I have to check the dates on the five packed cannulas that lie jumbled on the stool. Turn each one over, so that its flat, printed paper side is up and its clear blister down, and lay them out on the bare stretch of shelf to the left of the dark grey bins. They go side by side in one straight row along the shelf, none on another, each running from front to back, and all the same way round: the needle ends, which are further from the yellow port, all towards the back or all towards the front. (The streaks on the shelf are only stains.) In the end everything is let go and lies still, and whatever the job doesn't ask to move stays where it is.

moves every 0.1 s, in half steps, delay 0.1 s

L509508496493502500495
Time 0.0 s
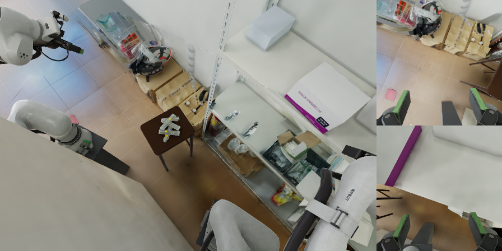C568 R633662289520588543589501455091e528640191 L363695427521588543589500455091e311653286

L518514491487502499495
L540532481480504499492
L564542473475506497495
L566538474476506496500
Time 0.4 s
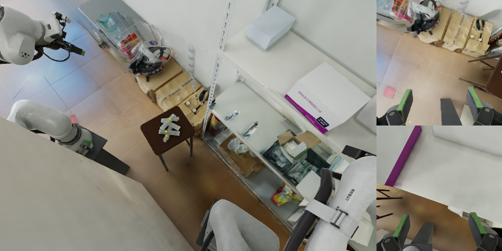C568 R633662289520588543589501455091e528640191 L365699426521590539589498454083e311651288

L573542472476504496495
L575544468476502496495
L582548464476502496500
L566536469482502498500
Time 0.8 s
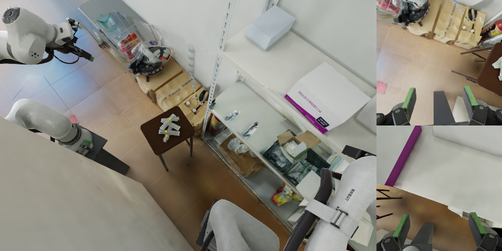C568 R633662289520588543589501455091e528640191 L374706422523593529587493452075e310647293

L568540468482502498496
L569542467481502496500
L579548463478502495500
L565540472483500496500
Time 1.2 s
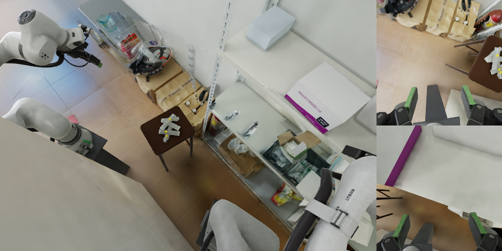C568 R633662289520588543589501455091e528640191 L382712418524595519586489451071e311643299

L568542473483500496495
L573544472483500496495
L582548468482502495495
L567538475485500495500
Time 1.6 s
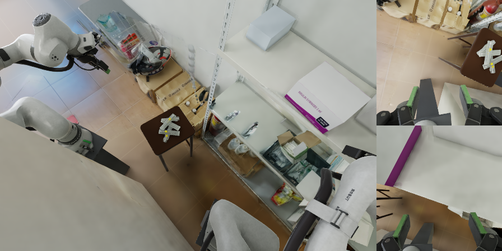C568 R633662289520588543589501455091e528640191 L391719413524597510585484450066e312638305

L569542474485502495495
L574544474483502496495
L582548468482502498500
L570536476486500497500
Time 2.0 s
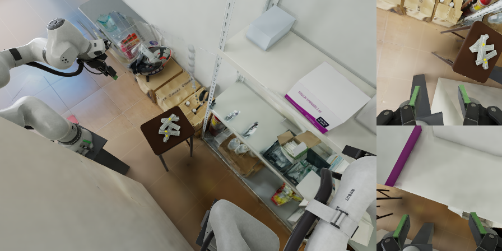C568 R633662289520588543589501455091e528640191 L399727408525597502584479450061e314634313

L573538477484500498496
L576540475483502496500
L582546468482502498500
L570538476486502497500
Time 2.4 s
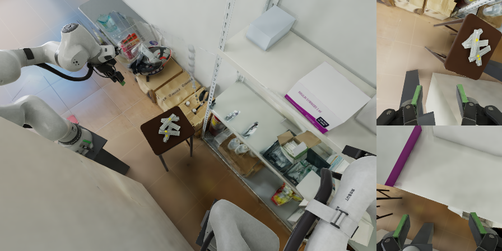C568 R633662289520588543589501455091e528640191 L408733403525597493583475450057e319630321

L570542476484504498495
L574544474484504498495
L582548468483506499495
L570540476487506499500
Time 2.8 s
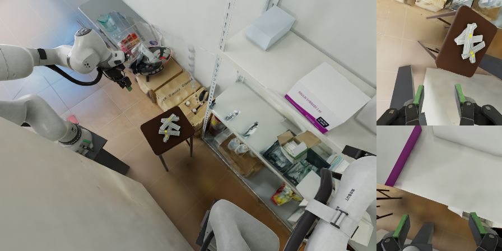C568 R633662289520588543589501455091e528640191 L416740398524596485582472450052e325627330

L572544475487508499500
L574546474487508499500
L580552470486510500500
L569542477488508500500
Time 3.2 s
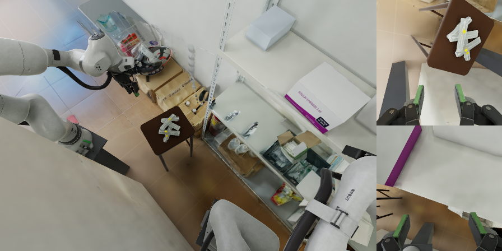C568 R633662289520588543589501455091e528640191 L423746394522595478581469450052e332626337

L570546476495510503500
L572548475500510504500
L579554468503510508500
L566542474503506505500
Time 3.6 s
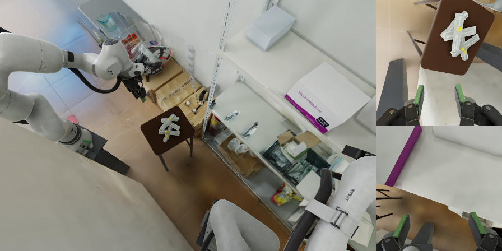C568 R633662289520588543589501455091e528640191 L432754389518595473579470446052e343626345

L566546474507504507500
L567550475513502509500
L570556472516502511500
L559544476514502507500
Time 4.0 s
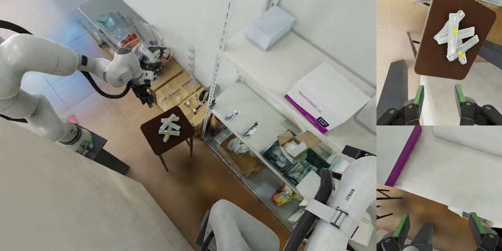C568 R633662289520588543589501455091e528640191 L441762384513596475578474443052e352628350

L560550475514500507500
L561554477517498508500
L566560474518498510500
L557548478514498507500
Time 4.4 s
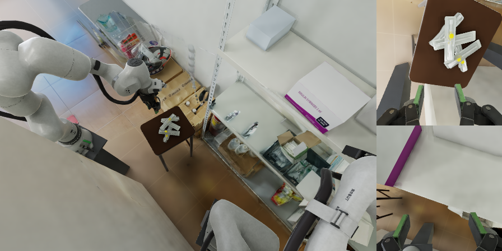C568 R633662289520588543589501455091e528640191 L448769380508598482578482440052e361630353

L559554476516498506500
L555554481515498505500
L551554484515498505500
L548548486514498503500
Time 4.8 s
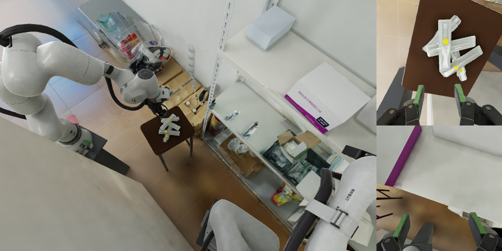C568 R633662289520588543589501455091e528640191 L455778375504599489579490439052e370634356

L541540490514498503500
L534534497511498502500
L526528500511498502500
L521522503510496501500
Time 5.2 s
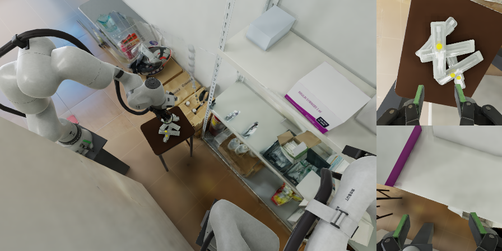C568 R633662289520588543589501455091e528640191 L459784372501600493579495439052e377638357

L519520504510496501500
L517516504509498499500
L517516504509498499500
L517516504509498499500
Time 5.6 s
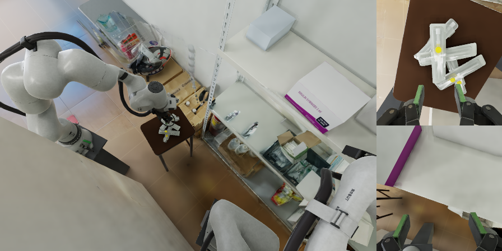C568 R633662289520588543589501455091e528640191 L460788372499600496579498439052e380640357

L516510502509498499500
L514506503506498498500
L514500503506498498500
L512498507505500497500
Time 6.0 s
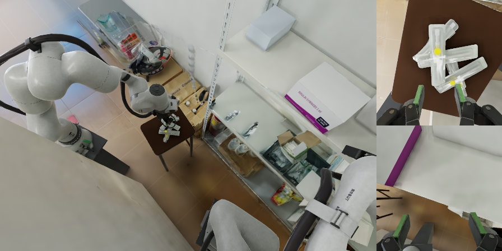C568 R633662289520588543589501455091e528640191 L461790372498600498579500439052e382641357

L510496505505500497500
L510496505
L507496503
L506498501
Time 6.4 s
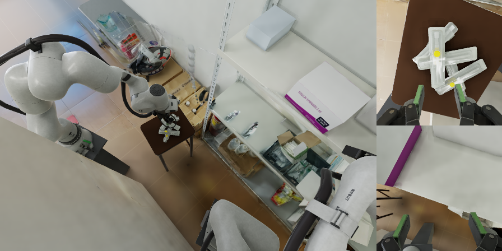C568 R633662289520588543589501455091e528640191 L462790372499600499579500439052e382641356

hold
hold
hold
hold
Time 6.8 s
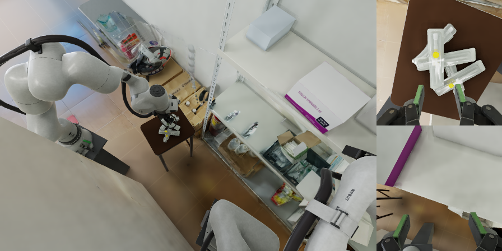C568 R633662289520588543589501455091e528640191 L462789372500600500579500439052e383642356

L498526504
L497552507
L495576508500502500500
L494588506
L498576504
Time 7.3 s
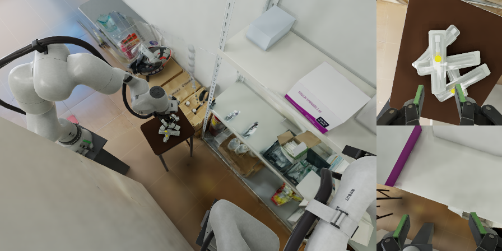C568 R633662289520588543589501455091e528640191 L461795373500600500579500439052e385644357

L503558501
R491498501497502507500 L507532500
R483494499494506516500 L507514500
R458486501489510526495 L506502501
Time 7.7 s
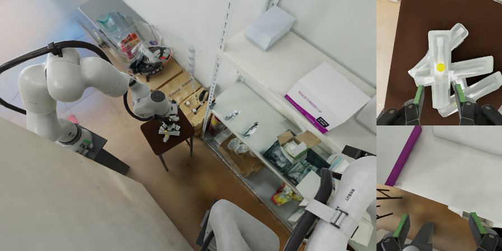C568 R632663289519588543589502455091e528640191 L461804374500600500579500439052e391649359

R437472505486514533495 L504498502
R420464513484516534494
R413460516484518534500
R428466513485516529500
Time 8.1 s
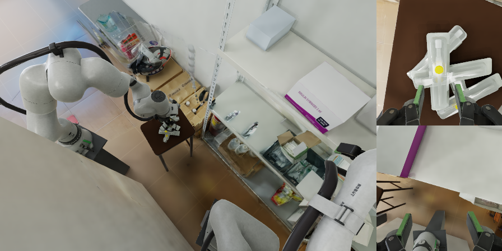C568 R622661289508593536586512450085e529638193 L462804374500600500579500439052e391650359

R427470512486518526500 L499500498500502500460
R422472512484520527500 L499502498500502500460
R431476511486518523500 L499502498498502501460
R425476513486518523495 L499500498498500501462
